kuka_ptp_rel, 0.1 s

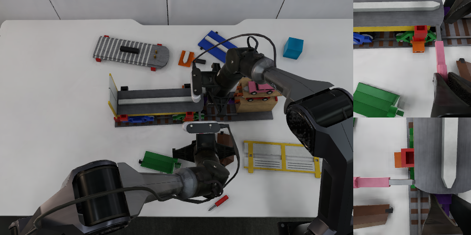R joints 22 128 -87 15 49 -79, 392 -96 59, -1 25 -97, 100 3 0, 22. L joints -73 127 -76 57 46 -117, 254 -66 73, 62 0 -79, 3 -100 2, 13. Camera 11 5 845, 38 0 -92, -2 -100 -1

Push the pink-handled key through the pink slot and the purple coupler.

R: PTP_REL {A1 -0.08, A2 -0.06, A3 0.11, A4 0.03, A5 -0.03, A6 -0.09}
R: GRIP(0.0)
L: GRIP(0.4)
